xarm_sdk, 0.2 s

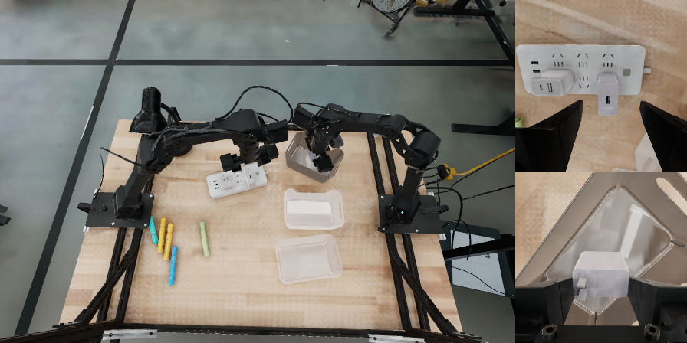R 205 -184 57, -2 -4 -100, 98 22 -3, 50. L 127 54 131, 2 1 -100, 30 -95 -1, 55. Camera -262 26 923, 43 0 -90, 2 -100 1
right.set_servo_cartesian([205.0, -183.6, 57.4, -178.5, 2.0, 102.7])
right.set_gripper_position(536)
left.set_servo_cartesian([127.3, 53.6, 131.4, -179.7, -1.1, 17.6])
left.set_gripper_position(581)

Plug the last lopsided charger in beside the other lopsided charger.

right.set_servo_cartesian([204.9, -183.6, 69.8, -178.4, 2.0, 102.8])
right.set_gripper_position(87)
left.set_servo_cartesian([127.3, 53.5, 133.5, -179.7, -1.1, 17.6])
left.set_gripper_position(584)
